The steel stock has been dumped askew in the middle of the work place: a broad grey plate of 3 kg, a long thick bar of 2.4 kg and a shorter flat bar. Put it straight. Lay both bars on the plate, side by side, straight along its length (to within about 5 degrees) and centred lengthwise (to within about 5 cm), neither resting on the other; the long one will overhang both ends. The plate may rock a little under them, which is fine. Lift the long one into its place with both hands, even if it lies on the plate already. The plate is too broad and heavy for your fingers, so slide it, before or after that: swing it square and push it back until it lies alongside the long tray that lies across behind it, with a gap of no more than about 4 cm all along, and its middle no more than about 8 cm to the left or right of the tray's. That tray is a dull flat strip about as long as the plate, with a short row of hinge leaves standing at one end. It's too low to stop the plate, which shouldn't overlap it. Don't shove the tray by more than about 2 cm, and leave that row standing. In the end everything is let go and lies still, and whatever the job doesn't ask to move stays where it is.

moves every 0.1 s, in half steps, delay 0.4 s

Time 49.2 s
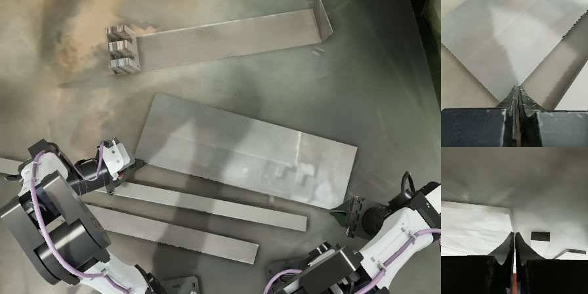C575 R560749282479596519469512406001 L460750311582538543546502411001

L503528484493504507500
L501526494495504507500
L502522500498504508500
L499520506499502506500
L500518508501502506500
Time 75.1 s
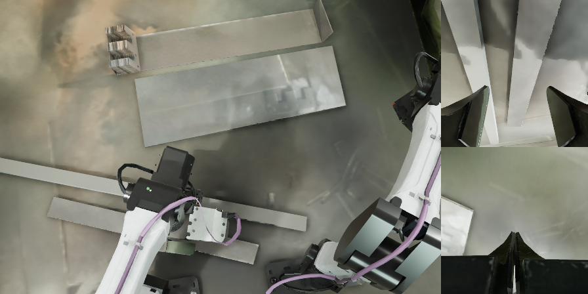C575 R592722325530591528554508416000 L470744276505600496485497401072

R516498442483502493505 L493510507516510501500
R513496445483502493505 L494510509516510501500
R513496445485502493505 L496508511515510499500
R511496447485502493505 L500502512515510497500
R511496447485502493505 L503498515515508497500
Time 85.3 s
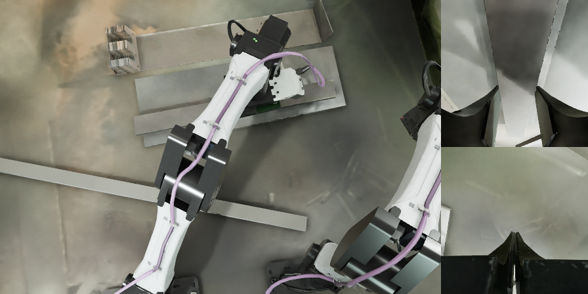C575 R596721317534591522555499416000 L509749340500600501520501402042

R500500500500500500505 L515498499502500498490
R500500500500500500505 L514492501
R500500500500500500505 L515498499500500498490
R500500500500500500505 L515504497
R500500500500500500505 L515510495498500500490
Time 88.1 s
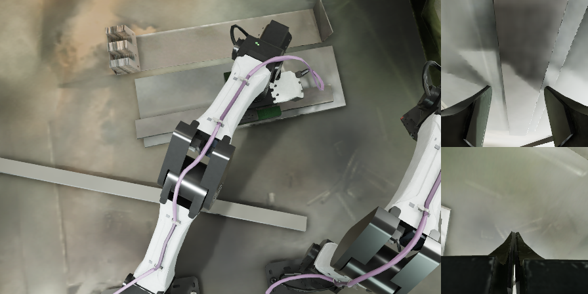C575 R596721317534591522555499416000 L509754342498600502520503402066

R500500500500500500540
R500500500500500500540
R500500500500500500523
R500500500500500500516
hold
hold
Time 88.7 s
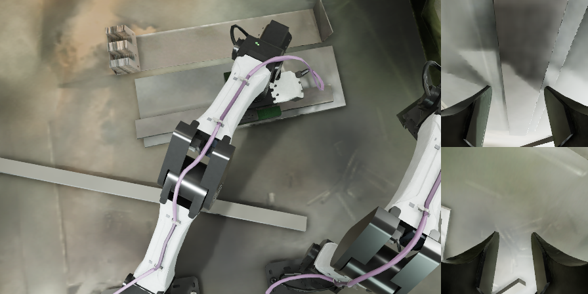C575 R596721317534591522555499416043 L509754342498600502520503402066

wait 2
R475504491498494500500 L493474496
R453510480494488499500 L487452495
R431512470495484497500 L464440487500496500500
R421500468497480493500 L441428480500492500500
R422494464498482491500 L419418476502488500500
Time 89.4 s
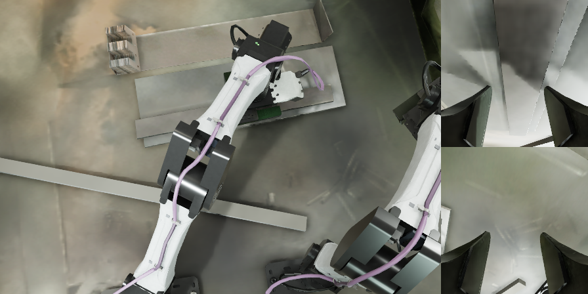C575 R596722317534591521555499416061 L509754342498600502520503402066

R453492472498490491500 L430416484504490499500
R453498468494490491500 L421420486507488497500
R447504461492490490500 L416430481507488497500
R427508455490484490500 L404440471506486499500
R447500461494490491500 L423442489511488498500
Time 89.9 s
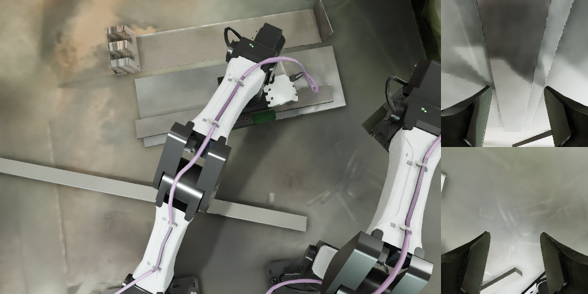C575 R581725313530593523565497424061 L504752338497600499523499403066

R451500460492492490500 L425442497515490497500
R447504457492492490500 L425446499517490495500
R433508450490488490500 L411450488515488497500
R451504458492492490500 L425448497515492497500
R456504456492494488500 L425448499515492497500
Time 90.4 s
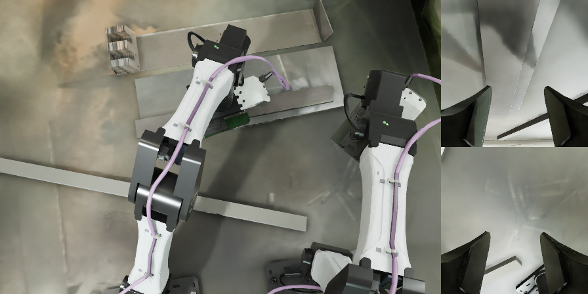C575 R569727309529593523573494432061 L491749332496600495532496405066

R452506456492494488500 L423452497515492497500
R437510449490488488500 L411454484513490498500
R458504457494494489500 L424452491515492499500
R462504456495496487500 L424452493515494499496
R458504455495496487500 L422454493514494501500
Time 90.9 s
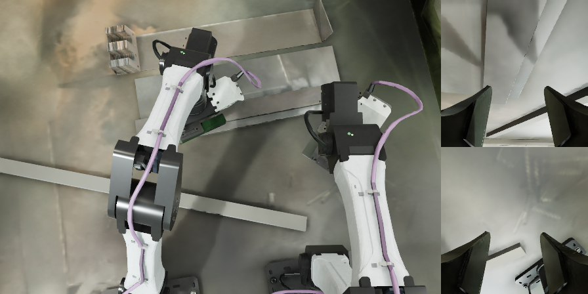C575 R555730303529593523580489441061 L477748329498600496542497409066

R443508450493490486500 L411456484512492500500
R464506458493494486500 L423456489512492500500
R467510459491496484500 L423456487514494501500
R463510460491496482500 L421456486514494501500
R448512455491490482500 L410456480514492503500
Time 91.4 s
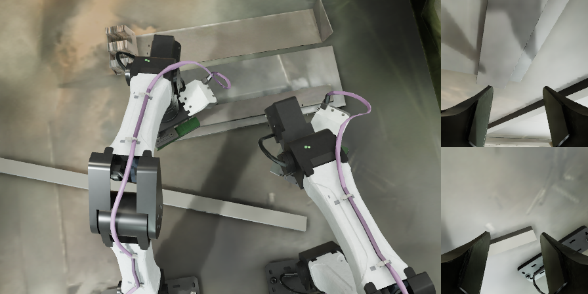C575 R540732297529593524587486452061 L464748324499600496551497414063

R464504466495494485500 L423456487514494503500
R463498472499496485500 L423458487512494502500
R454494475500494488500 L420458484512494502500
R441496470499488485500 L407460477512492502500
R462494478500492488500 L424460481511494504500
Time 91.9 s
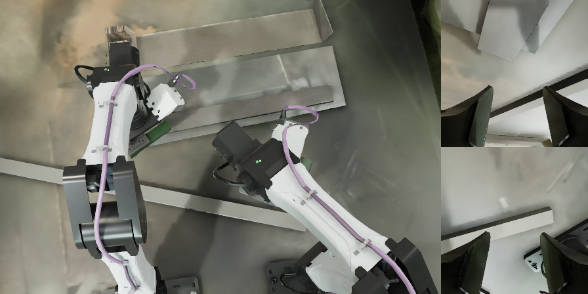C575 R526737289530593521591479463061 L449747320500600496559497420063

R490488490491472484500 L426458481511494504500
R509484496482450480500 L422458480511494504500
R513482498473428474500 L409456476511492504500
R515482499476438475500 L420456480511494506500
R513482498473430474500 L422456482511494506500
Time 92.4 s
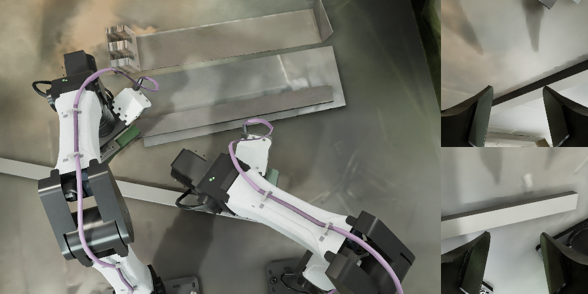C575 R515739284532592523592474472061 L435747316501600497567497426063

R513482498471420474500 L419456486511494506500
R513482498465408471500 L405456483511492506500
R512484500472428476500 L419458488511494506500
R510484502470424476500 L420464484507494505500
R508482502468416475500 L420472480503494505500
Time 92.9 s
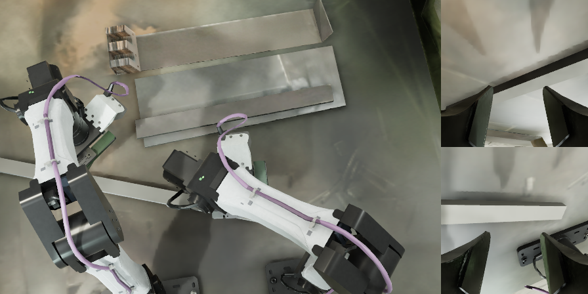C575 R515739284534591522593464506061 L423747311502600497573497432063

R504484501464408475500 L413474478504492503500
R502484502473430480500 L429474478
R501484504466416475500 L458472484500456500500
R501484504459394471500 L484472491500416498500
R499490504463410480500 L493472493500380498500
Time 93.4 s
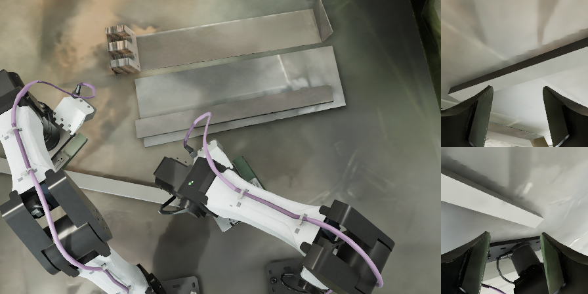C575 R517739283535591522574458553061 L409745309500600502579501438063

R501494504471438490500 L498474487501358496500
R503502505479464502500 L498474481501346494500
R502508500482474511500 L496472481501340494500
R504514499480480518500 L497472483499338494500
R502514500481482525500 L498472487499338494500
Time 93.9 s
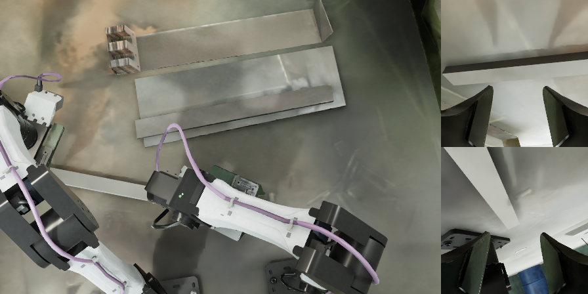C575 R517738283535591522534466588061 L402745309499600503596502473063

R498516500480484529500 L498472489501338494500
R496518499480484529500 L498472489501336496500
R494518499480484529500 L496482489498376498500
R492518498480484529500 L498490489496418497500
R490512498485486524500 L498492487496456499500
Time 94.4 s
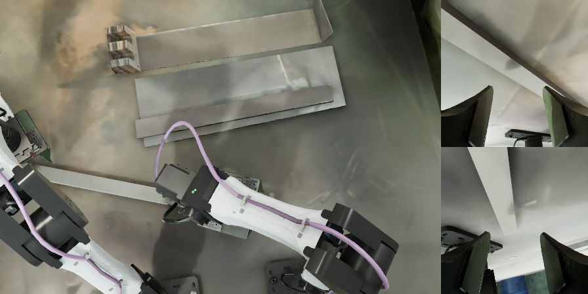C575 R517742283525596515525479595061 L401745308499600503578499563063

R490508498490488520500 L495494487496474501500
R490506498493488517500 L493498484496482501500
R494504499493490515500 L489502484496486501500
R494504501493492513500 L487506485496486501500
R496504499493492513500 L487508485496488501500
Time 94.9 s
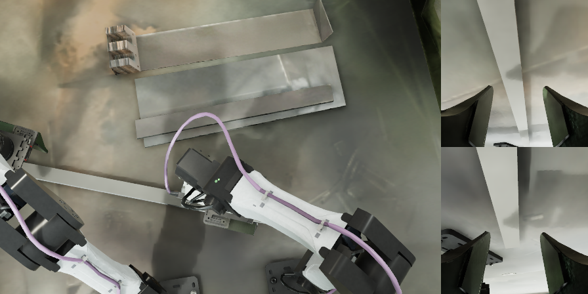C575 R518746283511599504523493597061 L402746308501600502529498596063

R496500499496494509500 L487502485497492504500
R498498500496494507500 L485496485497494504500
R496494499499494506500 L482490486499496504500
R498494500499496506500 L482488486499496504500
R498494500501496506500 L482488486
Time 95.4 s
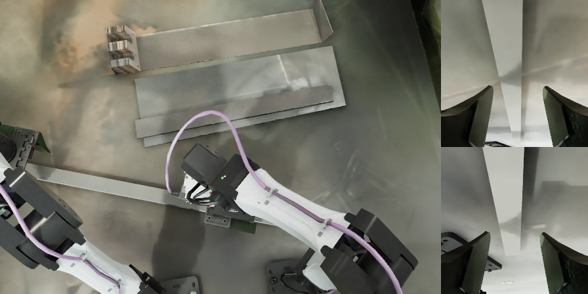C575 R517748283504600500521499598061 L403749308502600500522499598063

R500494500 L482488486
L484488487
L489488492
L495488497
L496488499
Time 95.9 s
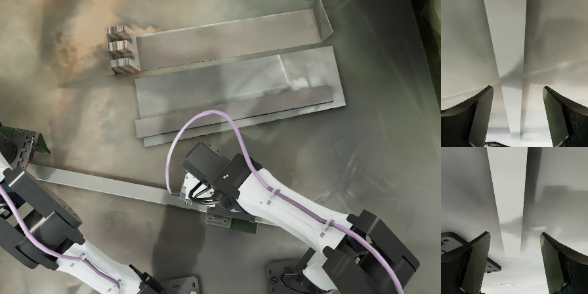C575 R516747283502600499520500598061 L402749307502600500520499598063

L498488500
L498488500
L498490498
L500492498
L500492498
L500494498
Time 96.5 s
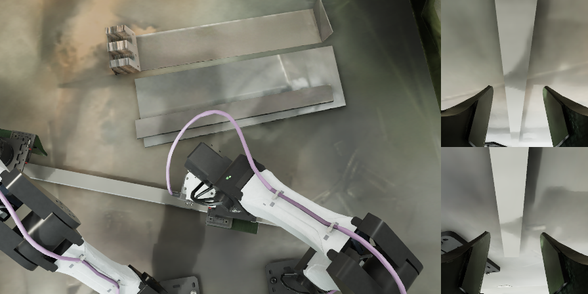C575 R516747283501600500519500598061 L401749306502600501519499598063

L500494500
L500494500
L500494500
L500496500
L500496502
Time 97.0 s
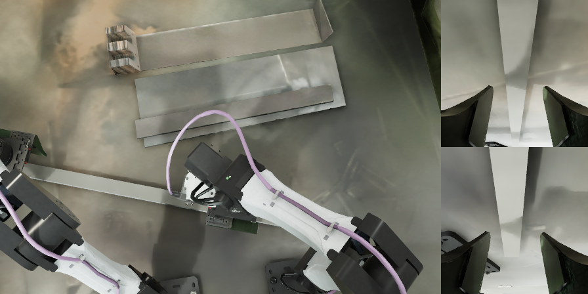C575 R516747283501600500519500598061 L401749306502600500519500598063

L500496502
L500496502
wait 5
R499512496 L503512496
R498522491 L505522495
R496522491 L505524495
R493522496 L505532495
R487520502 L500534500
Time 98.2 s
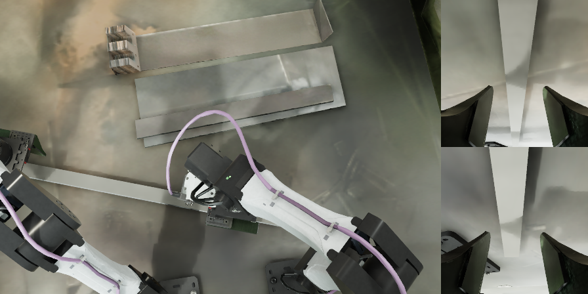C575 R517747283501600499519500598061 L401748306501600500519500598063

R487522502 L500536500
R489518502 L498530502
R490518500 L500532502
R492522498 L498534502
R492520498 L500534500
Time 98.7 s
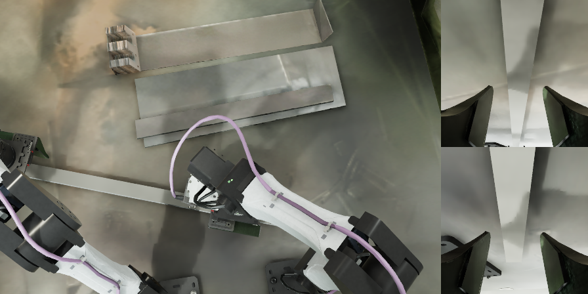C575 R518751282501600499519501598061 L402750305502600500519500598063

R492518498 L502534498
R492516500 L502536498
R492514498 L503534496
R495512497 L503532496
R495508497 L503530496
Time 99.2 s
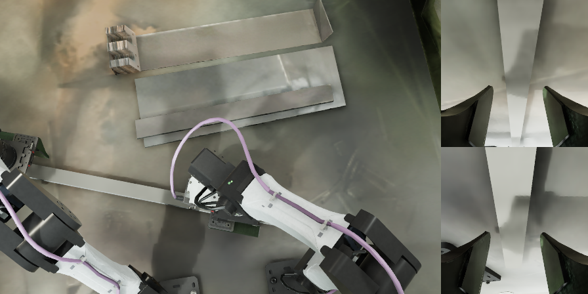C575 R517753282500600500519500598061 L401752306501600501519499598063

R495508497 L503530496
R495508497 L503528496
R495508497 L505528497
R495506497 L503526496
R496504499 L502520498
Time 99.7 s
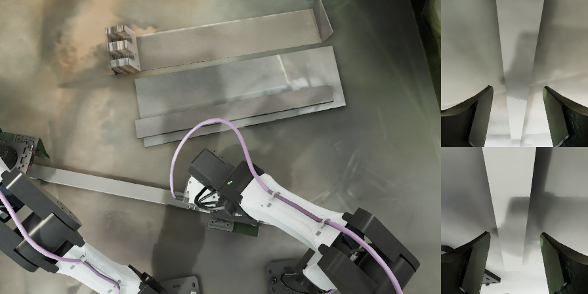C575 R517754282500600500519500598061 L401752306500600501519499598063

L500516500
L502514498
L505514497
L505510497
L502504498
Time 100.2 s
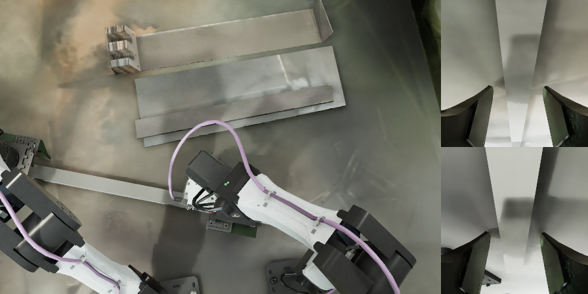C575 R517755282501600499519500598061 L401754306500600502519498598063

hold
hold
R500498500500500500460 L500500500500500500460
R500498500500500500460 L500500500500500500460
R500498500500500500460 L500500500500500500460
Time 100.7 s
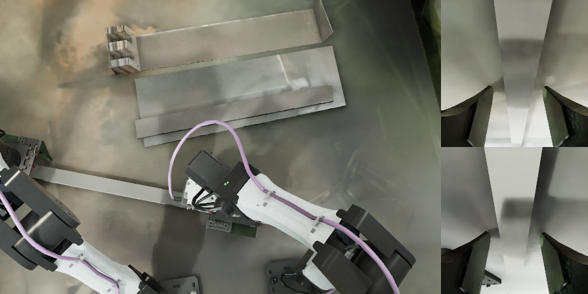C575 R516755282501600499519500598061 L402756305501600501519499598063

R500498502500500498471 L500500498498500500471
R500498502500500498471 L500500498498500500471
R500498502500500500471 L500500498498500500471
hold
hold
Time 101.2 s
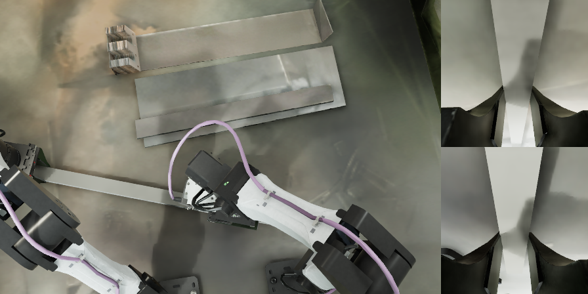C575 R516755282501600499519501598029 L402756306501600501519499598029

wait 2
R499488506502500498490 L499476504504500503490
R500478510506500499490 L498452512509500504490
R507444524506496499490 L505418515509498504490
R517410536506492499490 L513384519509494504490
R529400557506488499490 L524374525509490504490
R540398575508486500490 L533370531511486504490
R546412576510486500490 L540376536513486505490
R549424579512484500490 L542384537515486507490
R546434587514484501490 L540384536517484507490
R543440590514482501490 L536384536518482510490
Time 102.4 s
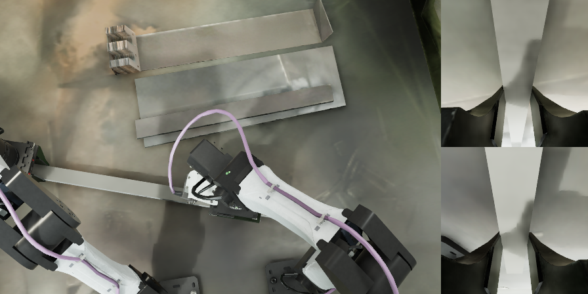C575 R518750286502600498516502599029 L403753306502600499516501599029

R544446596515480499490 L536388536518482510490
R545450603515480499490 L538392536518480510490
R546450599517480497490 L540396536518482510490
R549450602517480497490 L543398539519480508490
R551448602517480495490 L545400540519480508490
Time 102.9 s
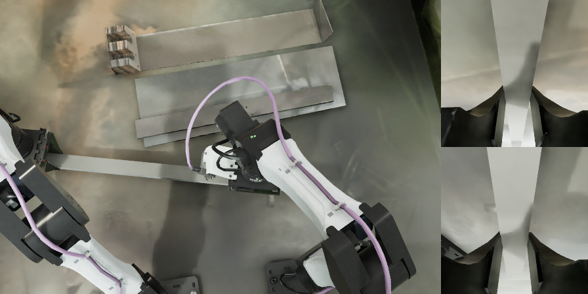C575 R527744298501600498510502599029 L411750312504600498510502599029

R549446604517480495490 L544400537519480508490
R550444606517480495490 L547402540519480506490
R552442606520480494490 L549402540521482506490
R553440602520482494490 L551402541521482506490
R555438603520482494490 L552400545522482504490
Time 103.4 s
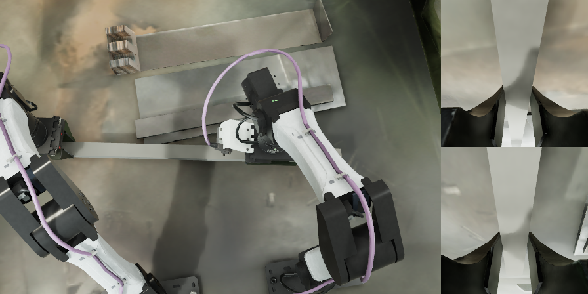C575 R535744313501600498503502600029 L418749318504600498503502600029

R556434607520482494490 L556400548522482504490
R555434605520484492490 L553400549522482504490
R557430605522484492490 L557398554522484504490
R558428605522486492490 L558398558522484502490
R557426603522486492490 L555398560522486502490
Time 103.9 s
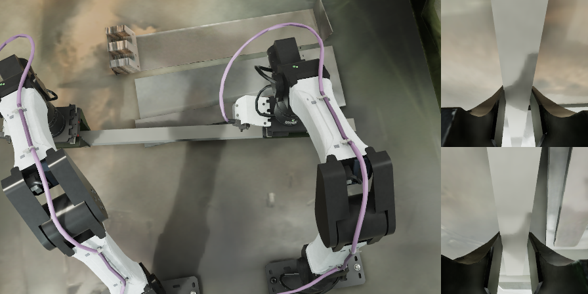C575 R543744328501600498496502600029 L427749324503600498496502600029

R559424602522486492490 L559400563522486502490
R562426596520488490490 L561406563520488500490
R562426588516490489490 L562412559517488497490
R566430587516490489490 L564422566515490497490
R570434587517492487490 L569430571515492495490
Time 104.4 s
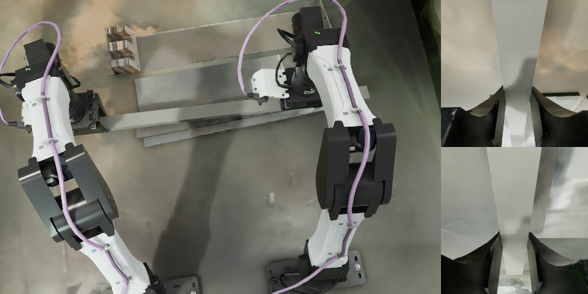C575 R551743342500600500489500599029 L435747331502600500489500599029

R569436581517492487490 L568432569515492495490
R561450571517494487490 L559446561517492495490
R553464562517494487490 L550460555517494495490
R540472547517496487490 L533466541517494495490
R529474540519496487490 L521470539517496495490
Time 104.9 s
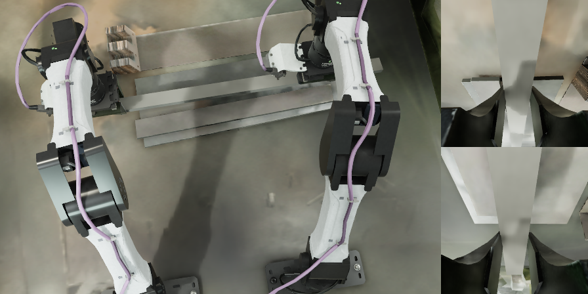C575 R560743358499600502484498599029 L444746341500600502484498599029

R522468535518496489490 L513468535519496496490
R518470530516498491490 L513468529517496495490
R514478521512496492490 L510474520513496496490
R512486511507498495490 L507480514507496497490
R512482511507498493490 L509478514507496497490
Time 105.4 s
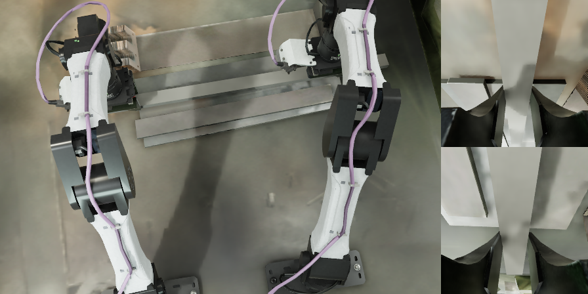C575 R567750364499600499483501599029 L451753345500600499483501599029

R511488506505498495490 L508488510505496497490
R508496502501498496490 L507496505502496498490
R506504499498498498490 L505500503
R506504499 L505502503500496498490
R505508497 L506506499
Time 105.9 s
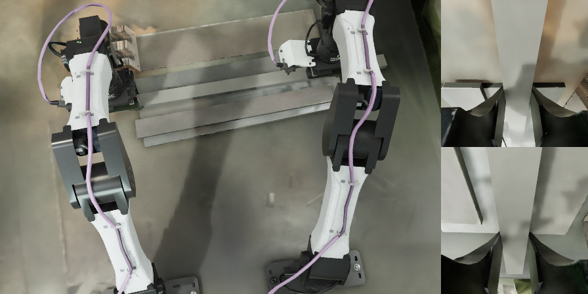C575 R567752365499600499483501599029 L451754346500600500483500599029

R505514495496498499490 L507510497498496498490
R504518491494498499490 L507514495496496497490
R502524488492498498490 L505518493494496499490
R503528486492498500490 L506524491492496498490
R503530486492498500490 L504524491492496498490
R503528486492498500490 L504524491494496499490
R503528486492498500490 L506524491492496498490
R503528486492498500490 L506524491492496498490
R503528486492498500490 L506524491494496499490
R503528486492498500490 L506524491494496499490
R503528486492498500490 L504524491492496498490
R503528486492498500490 L506524491492496498490
R503528486492498500490 L506522491494496499490
R501512494496498499490 L503510495496498499490
R500496500500500500490 L500498500500500500490
R500496500 L500496500
R500494500 L500496500
R500496500500500500525 L500496500500500500523
R500496500500500500525 L500496500500500500523
R500496500500500500523 L502496500500500500521
R500496500 L502496500
R500496500 L502496500
R500496500 L500496500
R500496500 L500496500
R501478496 L498476498
R501460494 L497456493
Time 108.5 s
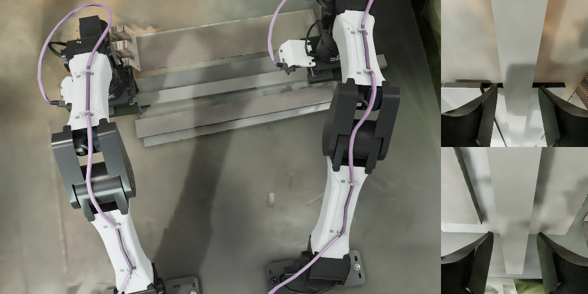C575 R567752365499600499483501599053 L451754346500600500483500599051

R502432478499504504500 L488426477499506506500
R505408462498510510500 L479400463500512512500
R506400440496520520500 L469388443500522520500
R506388428501528527500 L458378433503528527500
R510390420502534531500 L449384418504530531500
R507404414502536533500 L445406407500532533500
R497438424496528530500 L456440422497524526500
R491454421496526532500 L456450426497524526500
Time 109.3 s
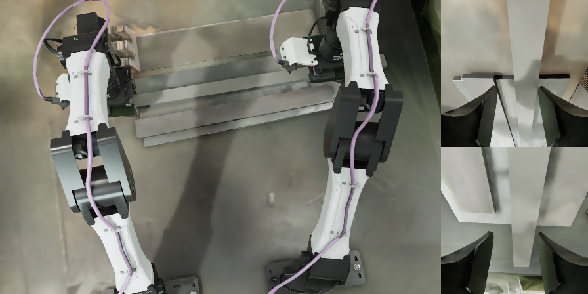C575 R566746361495600496486503599053 L449747342495600498490502599052

R490456418498528532500 L454452425500526529500
R492458427498524528500 L459452439503522525500
R495444432503526527500 L455442450511522527500
R492446437505524525500 L455444460515522525500
R489454433503524527500 L456452455513522525500
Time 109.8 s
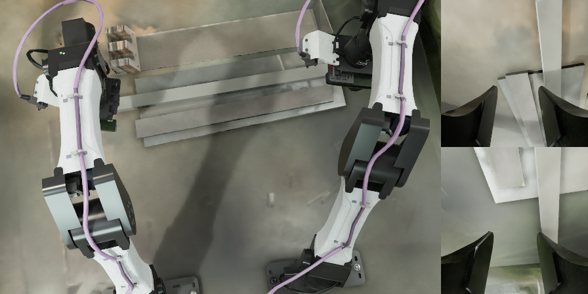C575 R570734350479598500504500600053 L442735329480598499507502600052

R488462447502518521500 L463458470512516521500
R487464455503514517500 L467460481513512519500
R486468458501510515500 L471466484511510515500
R486470456501508515500 L473468480512506513500
R490468459502508513500 L475466483512504513500
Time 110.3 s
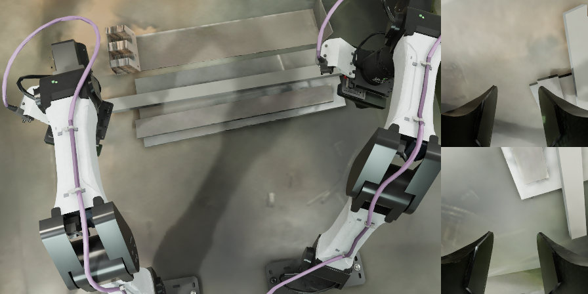C575 R572728339468595506519501598053 L437729317469595502520504598052

R489470461502506511500 L476464487512504511500
R489470463502506511500 L478466489512504511500
R489472463502506511500 L478470487512504511500
R489472463502504511500 L480470486512504511500
R488474467500504508500 L484470491512502511500
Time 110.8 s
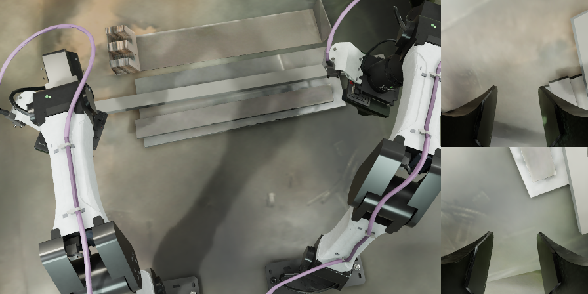C575 R572726335464593508523501597053 L434726313465594505525504597052

R487476473500502508500 L484472497512500511500
R486480477501502506500 L486476499513500509500
R488480477501502506500 L487478502511500508500
R488480477503502507500 L487478502511498508500
R488480479503502507500 L489476502513498509500
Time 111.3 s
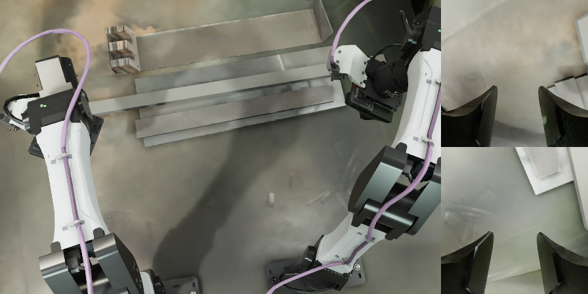C575 R572724333462592509526501597053 L432725310464593506528504596052

R489482482501502506500 L489478502511498506500
R494488491 L492486500507498504500
R495498495 L495496503
L499502504
L502504502
